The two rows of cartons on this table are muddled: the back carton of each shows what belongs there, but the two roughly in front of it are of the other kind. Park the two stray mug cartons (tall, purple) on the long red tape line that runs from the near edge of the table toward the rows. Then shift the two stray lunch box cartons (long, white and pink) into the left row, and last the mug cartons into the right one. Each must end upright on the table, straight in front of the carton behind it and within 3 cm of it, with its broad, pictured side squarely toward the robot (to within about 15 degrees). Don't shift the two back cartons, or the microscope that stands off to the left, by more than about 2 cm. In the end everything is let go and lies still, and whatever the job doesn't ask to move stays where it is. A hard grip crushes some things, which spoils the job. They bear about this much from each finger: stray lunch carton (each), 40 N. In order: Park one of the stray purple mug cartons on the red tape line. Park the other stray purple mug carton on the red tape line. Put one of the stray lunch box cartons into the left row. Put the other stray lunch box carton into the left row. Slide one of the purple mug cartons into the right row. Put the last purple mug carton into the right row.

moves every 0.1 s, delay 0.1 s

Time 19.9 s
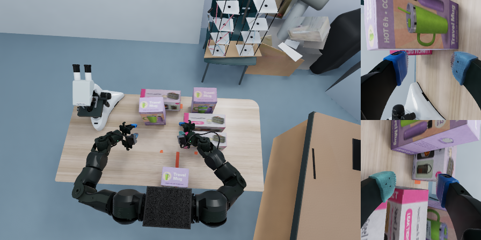C571 R499754338445552565501423563050e559728262 L443753337547557568500577436051e408716253

R478496543500499498500e474482541 L478491546502495501500
R485498530e483481531 L485493533502497500500
R489497522 L490495523
R493499510 L496497512
R496499503 L500497505
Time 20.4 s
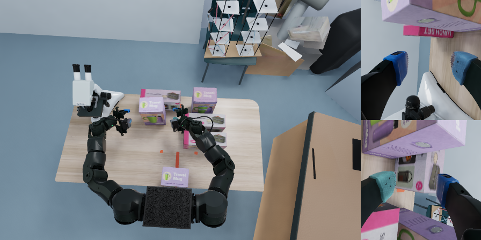C571 R493753352446554565499423564050e549723276 L436751351543557571502577437051e415717267

R497499500 L502498502
R498499500 L503498501
R497498499 L503498501
R497498500 L503498501
R498499500 L502498501
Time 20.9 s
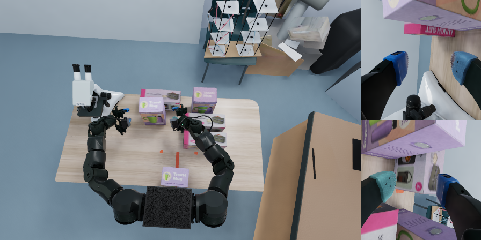C571 R493753352446554564499423564050e549723277 L435751352542557571502577437051e415717268

R498499499 L502498501
hold
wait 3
R495504504 L503504505500499500500
R491508509 L507508510
R484512516 L513514518498499501500
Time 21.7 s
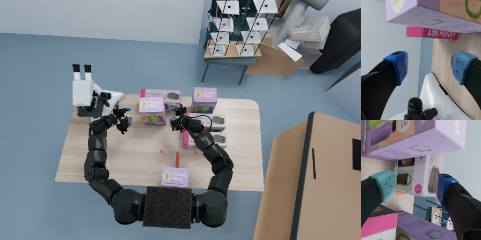C571 R491754353445554564499423564050e546722278 L437751353543555571503578438051e417717270

R482515521 L515518523497499501500
R483515519 L515516522
R487513516 L511515518498499501500
R488509511 L511511512
R485506507 L515506508
